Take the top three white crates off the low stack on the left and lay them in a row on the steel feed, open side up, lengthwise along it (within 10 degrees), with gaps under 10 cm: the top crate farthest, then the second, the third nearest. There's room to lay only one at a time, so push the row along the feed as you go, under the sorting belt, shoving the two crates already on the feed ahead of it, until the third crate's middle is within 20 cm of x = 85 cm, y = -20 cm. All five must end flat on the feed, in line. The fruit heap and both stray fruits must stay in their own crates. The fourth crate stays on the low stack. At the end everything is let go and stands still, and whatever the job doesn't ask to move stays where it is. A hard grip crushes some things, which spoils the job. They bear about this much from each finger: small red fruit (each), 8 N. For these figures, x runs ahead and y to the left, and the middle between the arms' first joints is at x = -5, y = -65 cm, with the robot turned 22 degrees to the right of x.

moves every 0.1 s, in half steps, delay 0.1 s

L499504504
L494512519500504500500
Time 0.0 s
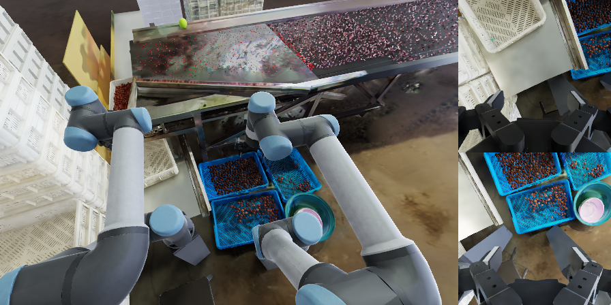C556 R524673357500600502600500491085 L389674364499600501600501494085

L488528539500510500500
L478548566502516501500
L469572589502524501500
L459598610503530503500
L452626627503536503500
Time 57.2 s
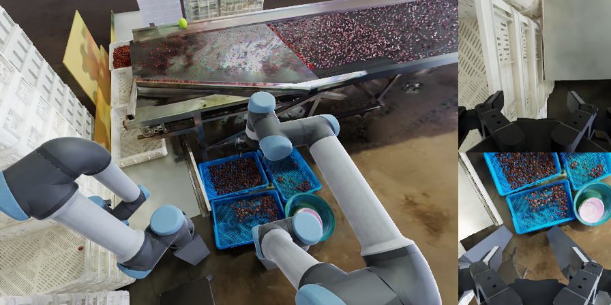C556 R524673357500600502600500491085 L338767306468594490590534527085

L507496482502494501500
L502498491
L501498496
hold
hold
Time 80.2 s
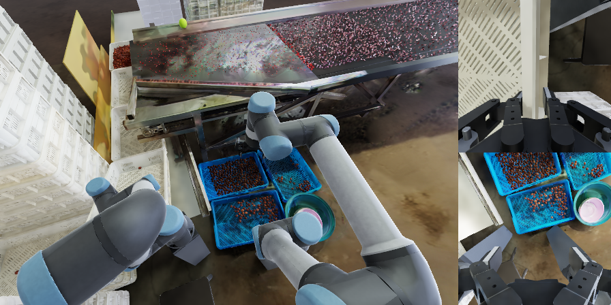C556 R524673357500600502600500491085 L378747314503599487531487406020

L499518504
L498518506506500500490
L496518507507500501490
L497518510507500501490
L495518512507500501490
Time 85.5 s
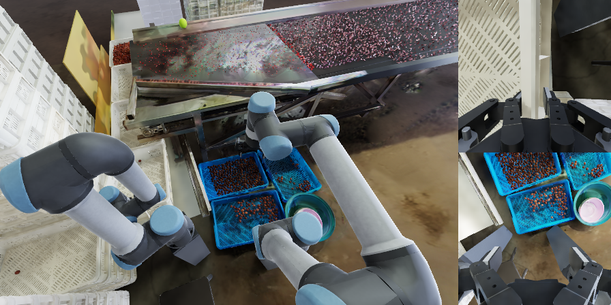C556 R524673357500600502600500491085 L374767325498600502532503405020

L500500500500500500490
hold
L500494497
L501494498
hold
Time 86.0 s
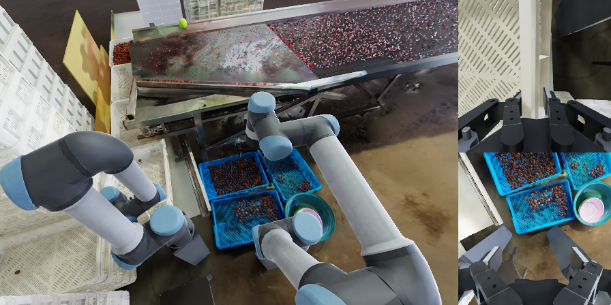C556 R524673357500600502600500491085 L374767325498600503532503405020

hold
hold
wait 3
L502498494502500501490
L503494490504500501490
L503494490
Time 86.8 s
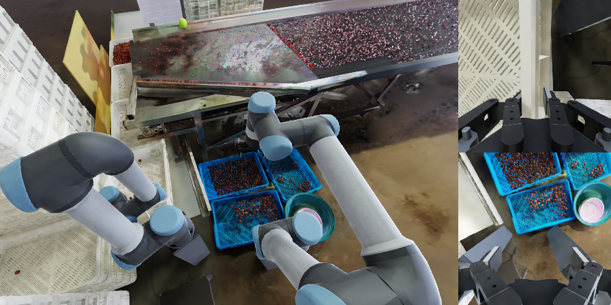C556 R524673357500600502600500491085 L374767325498600503532503405020

L502496491
L502498494
L501498496
hold
hold
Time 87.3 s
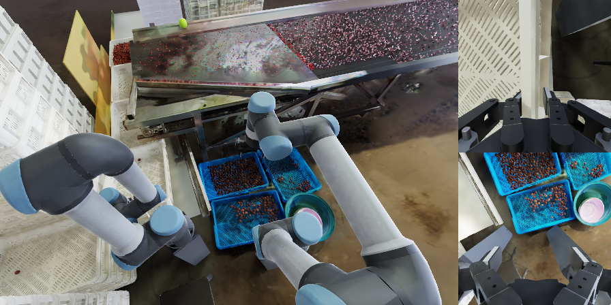C556 R524673357500600502600500491085 L374766324497600504532505405020

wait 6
L499504504
L498506506
L498510509502500501490
L498512509
L497512510
L497514510503500503490
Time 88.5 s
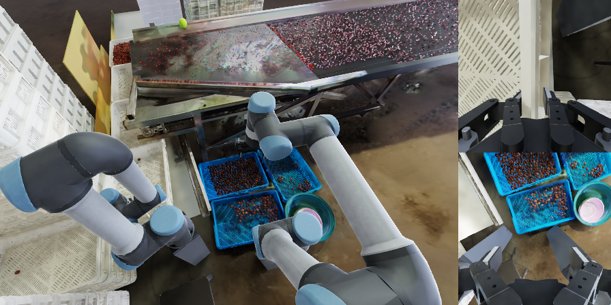C556 R524673357500600502600500491085 L374767325497600505532506405020

L498516512
L497516513
L496518515504500501490
L496520517
L494522519506500502490
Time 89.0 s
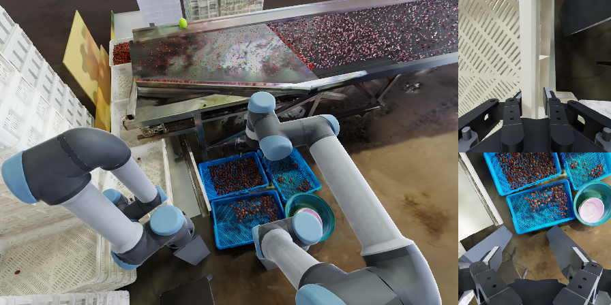C556 R524673357500600502600500491085 L374769326496600506532507405020

L493524520507500501490
L493528520509500502490
L493530520509500502490
L492534522509500502490
L492536522509500502490
